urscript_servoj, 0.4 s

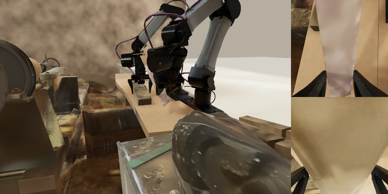R joints -24 84 37 -48 -14 70, 182 -185 37, 1 25 -97, -100 8 1, 89. L joints 21 66 32 -64 35 106, 147 98 95, 9 -57 -82, -99 -13 -2, 37. Camera 356 782 263, -19 -95 -25, -98 20 -1
servoj([-0.4263, 1.4738, 0.6475, -0.8402, -0.2358, 1.2173]) # right
rq_move(3) # right
servoj([0.3645, 1.1587, 0.5657, -1.1231, 0.6049, 1.8513]) # left
rq_move(151) # left

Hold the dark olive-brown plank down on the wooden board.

servoj([-0.4110, 1.4908, 0.6095, -0.7724, -0.2320, 1.2344]) # right
rq_move(0) # right
rq_move(255) # left
